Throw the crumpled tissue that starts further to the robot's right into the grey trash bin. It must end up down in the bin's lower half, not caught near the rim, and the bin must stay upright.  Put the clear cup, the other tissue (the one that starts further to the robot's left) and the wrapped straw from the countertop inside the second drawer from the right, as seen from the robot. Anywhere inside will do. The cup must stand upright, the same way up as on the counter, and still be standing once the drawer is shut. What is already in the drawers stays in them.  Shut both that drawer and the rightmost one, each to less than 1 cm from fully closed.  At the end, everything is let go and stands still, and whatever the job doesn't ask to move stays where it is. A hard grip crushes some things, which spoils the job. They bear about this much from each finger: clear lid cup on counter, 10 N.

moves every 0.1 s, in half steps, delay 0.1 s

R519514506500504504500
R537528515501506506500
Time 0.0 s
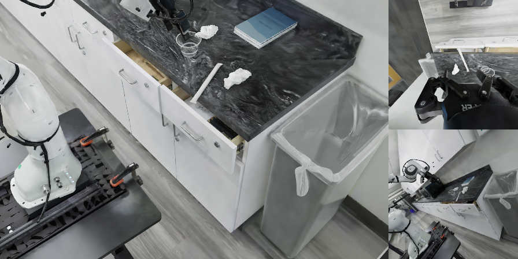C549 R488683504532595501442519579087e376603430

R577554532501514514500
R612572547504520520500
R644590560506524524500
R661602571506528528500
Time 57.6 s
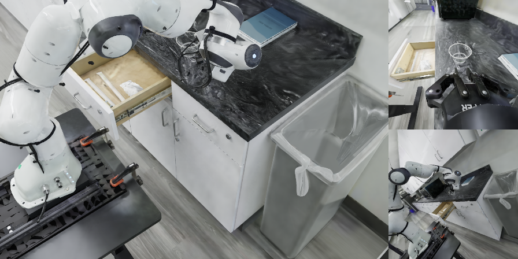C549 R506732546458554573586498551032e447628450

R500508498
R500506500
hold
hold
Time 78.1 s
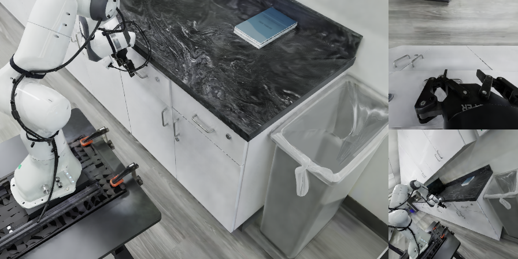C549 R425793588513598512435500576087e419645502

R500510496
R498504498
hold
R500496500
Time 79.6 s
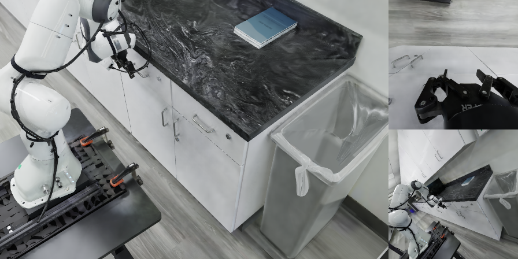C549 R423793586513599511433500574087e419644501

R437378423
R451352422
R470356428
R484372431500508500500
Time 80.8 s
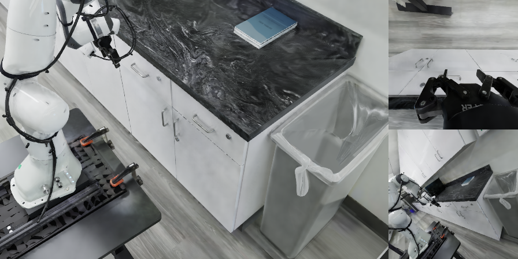C549 R413767573513599511435500576087e412622485

R498494498
R500496500
hold
hold
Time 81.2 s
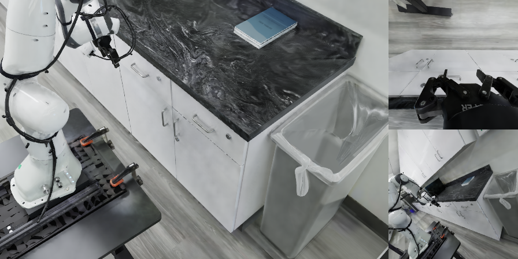C549 R413766572513599511435500576087e412621484

hold
hold
hold
hold
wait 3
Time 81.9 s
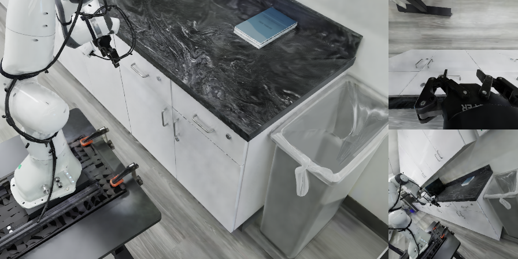C549 R413766573513599511435500576087e412621484

hold
hold
hold
hold
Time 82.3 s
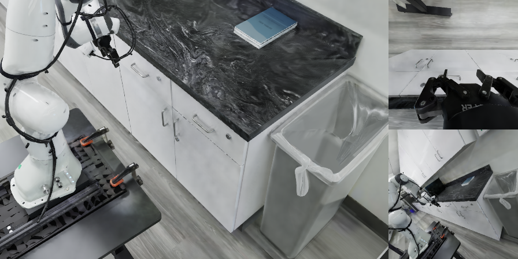C549 R413766573513599511435500576087e412621484

hold
hold
hold
hold
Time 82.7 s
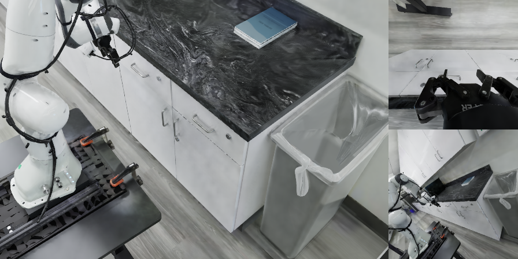C549 R413766573513599511435500576087e412621484

hold
hold
hold
hold
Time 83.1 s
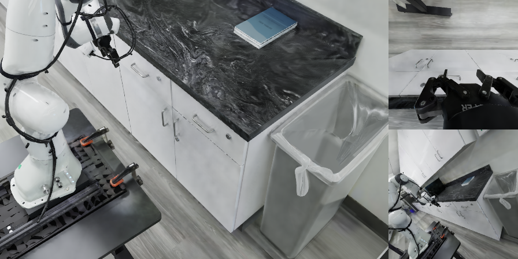C549 R413766573513599511435500576087e412621484

done
